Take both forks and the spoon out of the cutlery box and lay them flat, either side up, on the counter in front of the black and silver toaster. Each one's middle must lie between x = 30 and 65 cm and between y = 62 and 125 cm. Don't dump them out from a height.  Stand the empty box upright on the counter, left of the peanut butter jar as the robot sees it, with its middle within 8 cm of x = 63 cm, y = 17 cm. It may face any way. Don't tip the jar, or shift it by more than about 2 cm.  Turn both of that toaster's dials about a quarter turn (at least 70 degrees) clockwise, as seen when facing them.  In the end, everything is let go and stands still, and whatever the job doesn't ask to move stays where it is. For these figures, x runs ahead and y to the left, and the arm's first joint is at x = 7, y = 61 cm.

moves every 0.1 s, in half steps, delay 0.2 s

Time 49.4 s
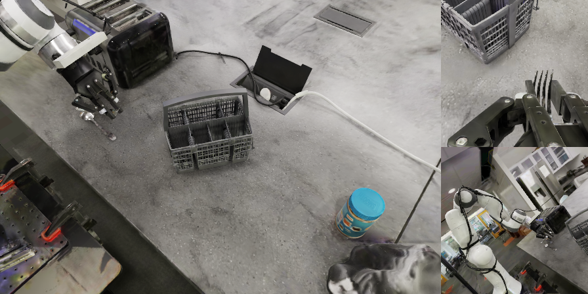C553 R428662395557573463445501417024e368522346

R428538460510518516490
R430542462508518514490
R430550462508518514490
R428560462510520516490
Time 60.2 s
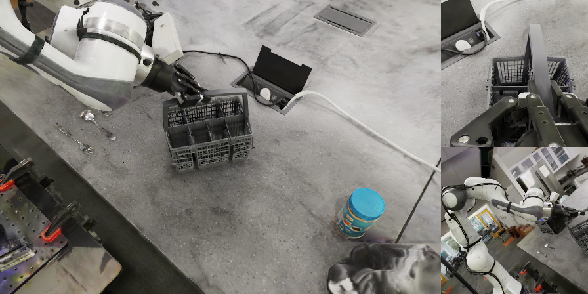C553 R491639391573566518524500403018e383522334

R520466482498506500483
R540432464498512500490
R560430446500520498490
R570434434502524496490
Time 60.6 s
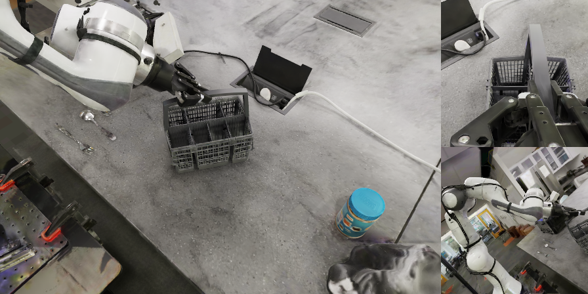C553 R493638390573567516521500402018e383522333

R570448432502526496490
R570466430500528498490
R574476430500528496490
R578484430498528496490
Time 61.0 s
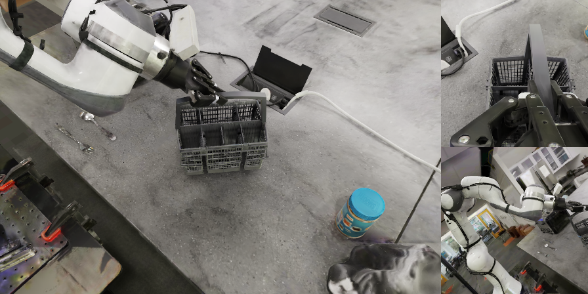C553 R502632382574567508510500401018e383522332

R562490448498522496490
R564496448498524496490
R568500446498526496490
R572500442496528496490
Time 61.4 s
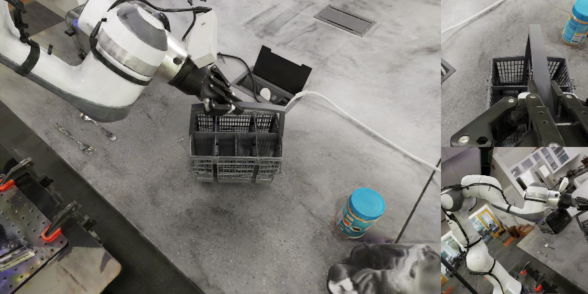C553 R511631373574567499498501400018e386523332

R560498450496522496490
R550508460496516496490
R540514468496512496490
R536518472498512496490
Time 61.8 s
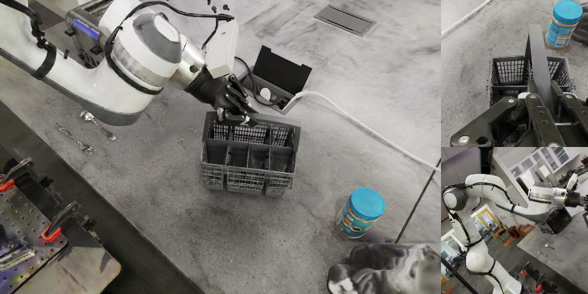C553 R520633365574567490486501401018e391526335

R532516476500510496490
R530512480500510496490
R526506484502510496490
R524502486502508494490
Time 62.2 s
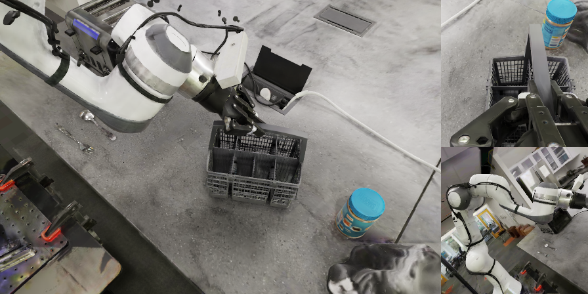C553 R523637362573567487484499401018e394528336

R522500486504508494490
R520504484502508496490
R518506484502506496490
R514504486502506496490
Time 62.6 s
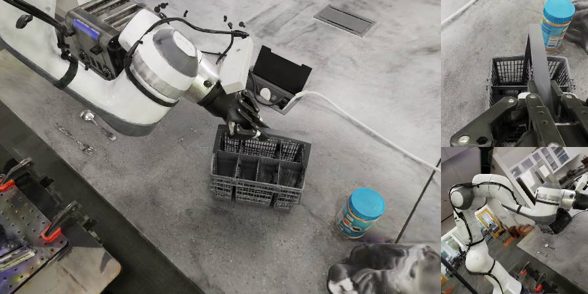C553 R525639361573567486482499402018e396530338

R510504488
R508502492
R506502492
R506502492
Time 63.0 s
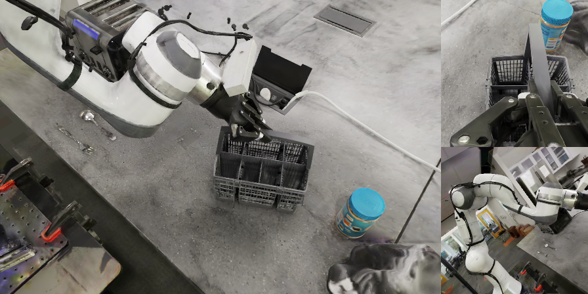C553 R526639360573566485481499402018e397530338

R506502492
R504502492
R502502494
R500502496
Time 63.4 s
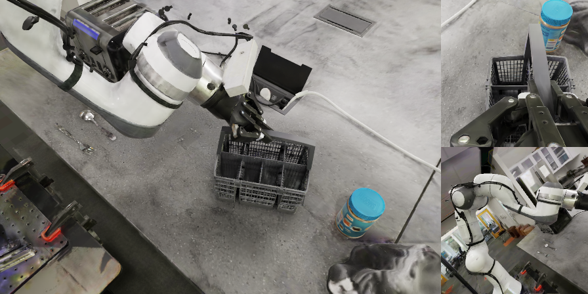C553 R527639360574566485480500402018e397531338

hold
hold
hold
R498502498498500500540
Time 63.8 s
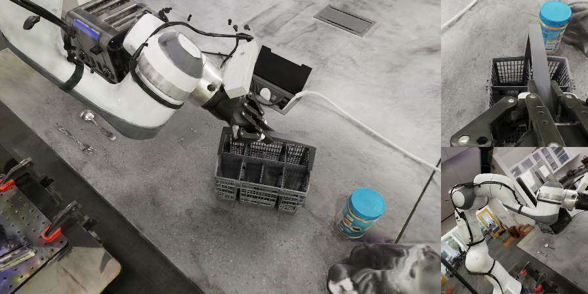C553 R527639359574565485479501402018e397531338

R496500500498500500540
R494498500498500500540
R492494502498500500534
R484482504500500500525
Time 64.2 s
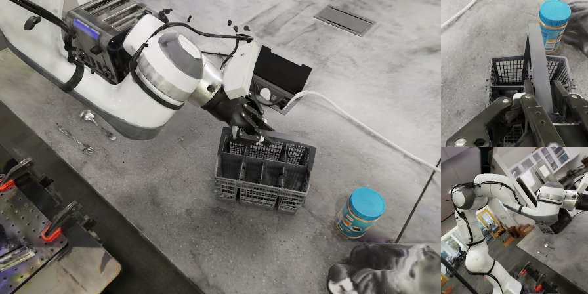C553 R527640359574566484479500402035e397531339

R476474506500500500515
R464432512498498500506
R454390516496498500500
R428404524490492498500
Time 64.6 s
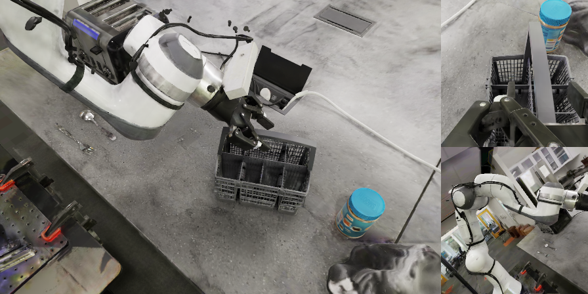C553 R527640360574565485479500402060e396530338

R402434531484486498500
R382474535480482500500
R402492525484486502500
R406500525486486500500
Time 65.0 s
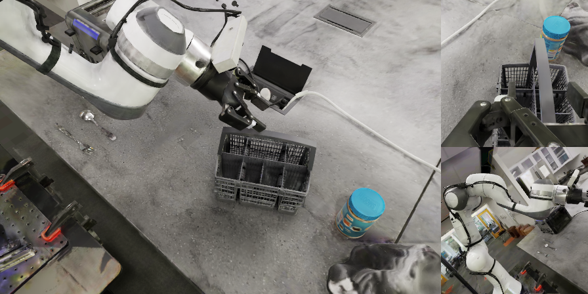C553 R522628364577563485483497401060e389525335

R406502527484486498500
R398504533484484496500
R414500526488488496500
R412498529488488496500
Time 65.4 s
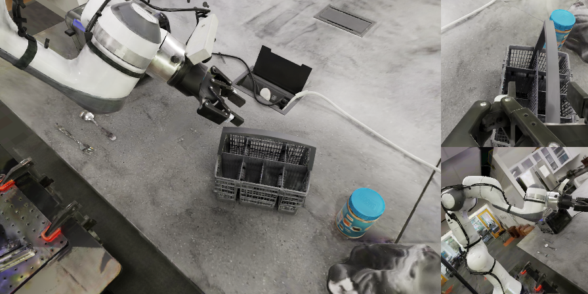C553 R510631370578561486491489401060e384522333

R410498527486486494500
R402502533484484494500
R416498524486488496500
R414498526486488496500
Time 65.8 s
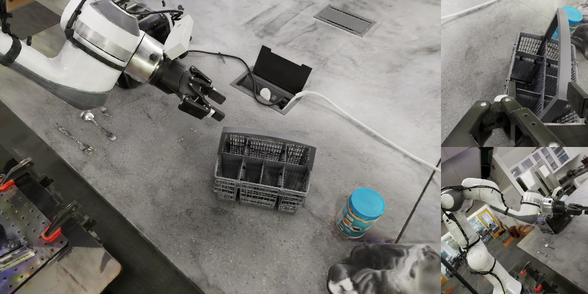C553 R500633375580559488498483402060e380521332

R412498527484486494500
R404502531482484494500
R418498522486486494500
R418500524486486494500
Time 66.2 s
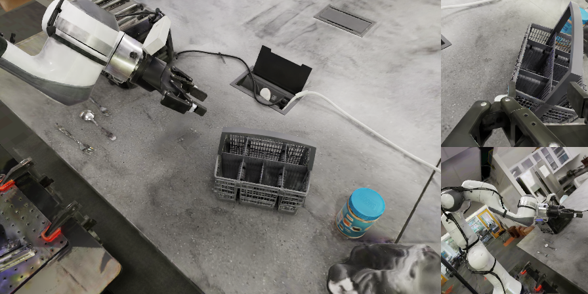C553 R489636381582557489504476403060e376520332

R416500526484486494500
R408504531482484494500
R422500522486486494500
R422502524484486494500
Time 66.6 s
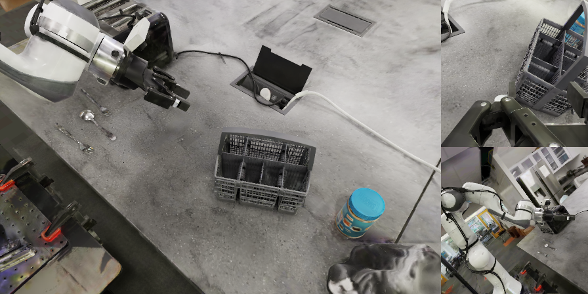C553 R479639387584554492510469405060e374519332

R422504524484486494500
R414506532482484494500
R428504522484488494500
R426508524484488494500
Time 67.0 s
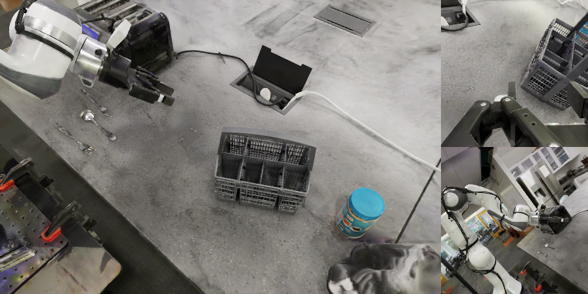C553 R469641394585552495517463408060e371519334

R426514524482488496500
R418520530480488496500
R432516520482492496500
R432520524480492496500
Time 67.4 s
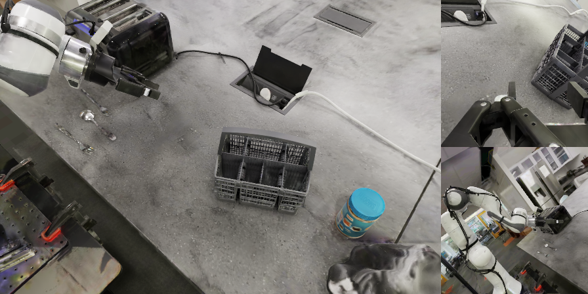C553 R458644401587549500524457413060e369519337

R430522526480492496500
R424524532478490496500
R438518524480492496500
R438520528478492496500
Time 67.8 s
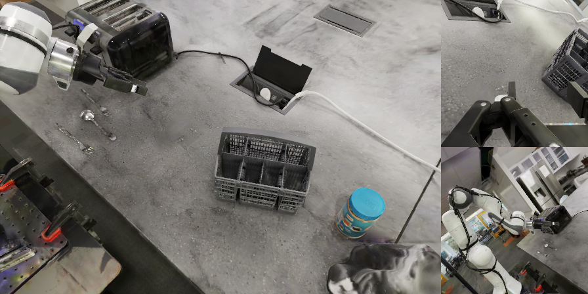C553 R448647408588546503528452417060e368520341

R440520534476492496500
R434524542474490496500
R446520534478492496500
R444522536478492496500
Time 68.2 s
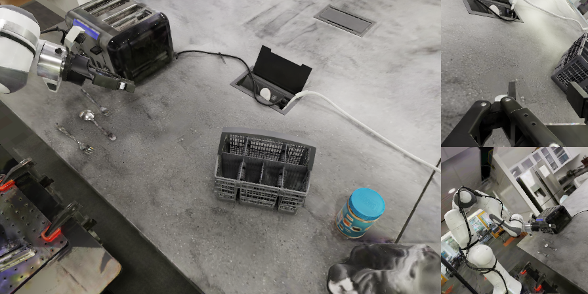C553 R440651413589545505531448421060e367522346

R444524538476492496500
R436526544474490494500
R448520534478492494500
R446524536478492494500
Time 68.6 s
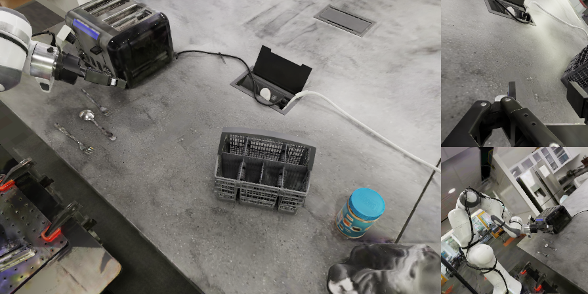C553 R432655420589544508535442426060e365525352

R444526538476492494500
R438528544474490494500
R448522534476494496500
R446524536476492494500
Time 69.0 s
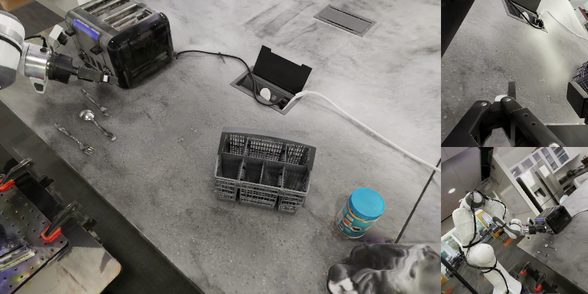C553 R423659428590542512538437432060e363528359

R446526538474490494500
R438528544472488492500
R450522532476492494500
R448526534476494494500
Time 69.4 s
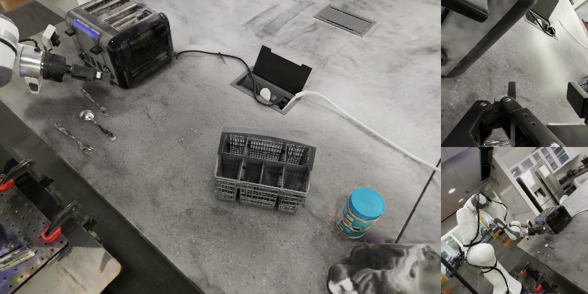C553 R415663436590541515541432439060e361533365

R446530538474492494500
R444534542474492492500
R452528532476494494500
R458528526478496494500
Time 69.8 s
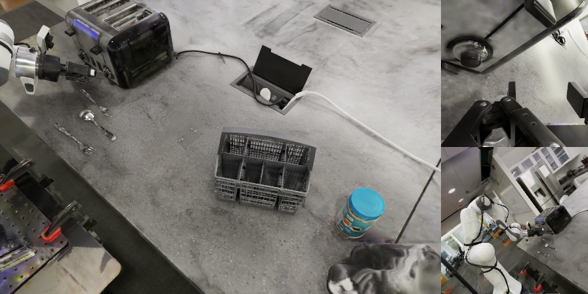C553 R406669444589540519544427448060e359539372

R464526520480498494500
R470522518480498494500
R472518514482500496500
R476514508482500496500
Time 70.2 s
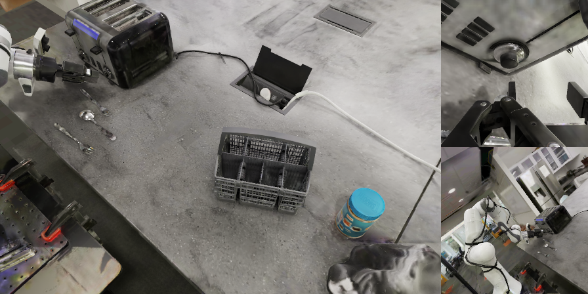C553 R401673449589540521545424452060e357543377

R480508504484500496500
R482504502484502496500
R484502500484502496500
R482502500484502496500
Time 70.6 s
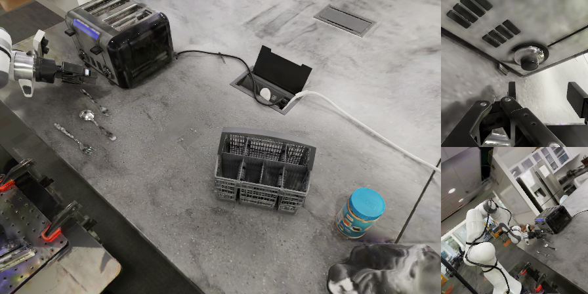C553 R398677453589539522545423455060e356547380

R482504498484502496500
R486500494486502496500
R488498490486502496500
R492494488488504496500
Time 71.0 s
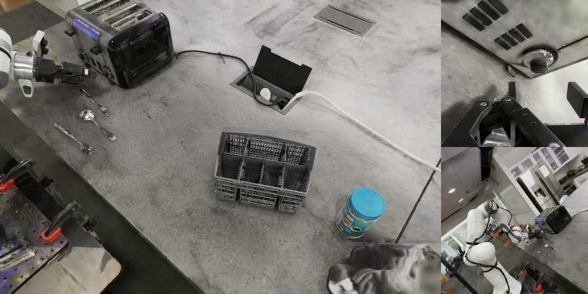C553 R397678454589539523545422457060e355549381

R494490488488504498500
R494490488488504498500
R494490486488504498500
R494490488488502498500
